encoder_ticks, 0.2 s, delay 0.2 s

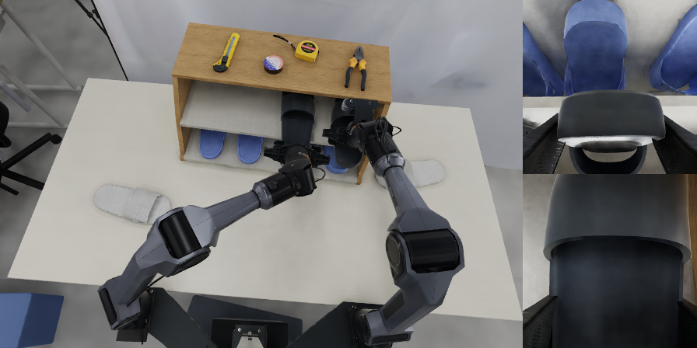R joints 3 109 -85 -10 43 18, 473 -230 166, 51 -4 -86, -6 -100 2, 76. L joints -58 128 -112 43 57 112, 419 -81 171, 72 -2 -69, 5 100 1, 65. Camera 2 -4 893, 42 1 -91, 8 -100 3
2081,3288,1078,1931,2539,2258,76,1393,3504,771,2534,2692,3318,65

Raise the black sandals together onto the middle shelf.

2074,3312,1067,1947,2526,2252,36,1401,3520,760,2519,2673,3329,25
